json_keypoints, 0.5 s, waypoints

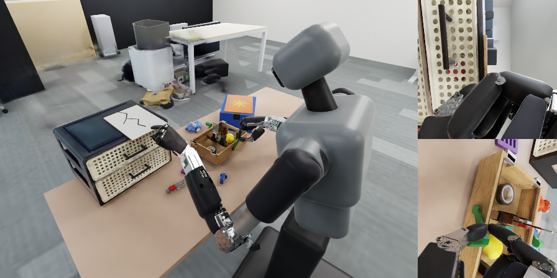R 319 -103 98, 54 40 -74, 74 18 64, 0, tips 24 38 155, 9 46 145, -2 34 79, -16 33 80, -26 24 71. L 494 218 236, 99 17 2, -2 -1 100, 27, tips -23 24 161, -10 59 148, 2 34 81, 17 33 81, 27 23 72. Camera -56 613 679, 49 -64 -59, -80 -61 0
{"right": {"points": [254.2, -151.8, 186.3, 311.5, -105.3, 91.2, 326.4, -101.6, 104.0], "thumb": [23.6, 38.2, 154.7], "index": [8.7, 46.4, 145.3], "middle": [-1.9, 34.0, 79.4], "ring": [-16.1, 33.3, 79.9], "little": [-25.7, 24.3, 71.3]}, "left": {"points": [375.5, 198.0, 233.9, 493.5, 217.5, 259.5, 494.2, 218.2, 212.7], "thumb": [-23.3, 23.7, 160.9], "index": [-10.3, 59.5, 147.9], "middle": [1.6, 33.9, 81.0], "ring": [17.0, 32.6, 80.6], "little": [26.6, 23.3, 71.8]}}

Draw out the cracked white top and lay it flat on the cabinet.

{"right": {"points": [254.2, -151.7, 186.6, 311.5, -105.3, 91.4, 326.3, -101.6, 104.2], "thumb": [23.6, 38.0, 154.8], "index": [8.7, 46.2, 145.2]}, "left": {"points": [374.4, 197.7, 234.8, 492.1, 217.2, 262.9, 493.2, 218.2, 212.8], "thumb": [-23.4, 24.3, 160.7], "index": [-10.3, 59.4, 147.9]}}
